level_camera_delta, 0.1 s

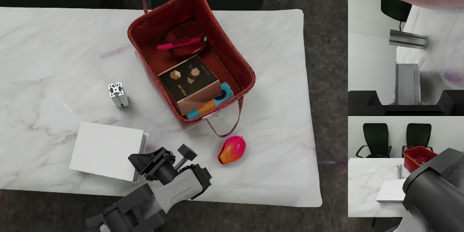R -126 1110 130, -65 24 72, 30 95 -4, 34. Camera 1207, 0 97 23, 100 0 0

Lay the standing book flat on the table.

R504528505504503502466
